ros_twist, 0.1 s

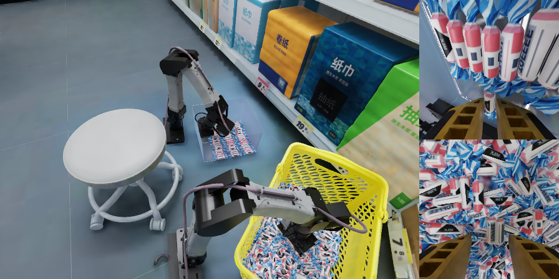R 334 -327 91, 8 0 -100, 34 -94 3, 43. L 128 253 17, -21 38 -90, 1 -92 -39, 12. Camera 38 -500 821, 11 65 -75, 99 -17 0

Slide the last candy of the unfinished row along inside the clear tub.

right_twist: {linear: {x: 0.000, y: 0.000, z: 0.000}, angular: {x: 0.00, y: 0.00, z: 0.00}}
right_gripper: {position: 0.043}
left_twist: {linear: {x: 0.004, y: -0.059, z: -0.001}, angular: {x: -0.36, y: -0.05, z: 0.05}}
left_gripper: {position: 0.012}
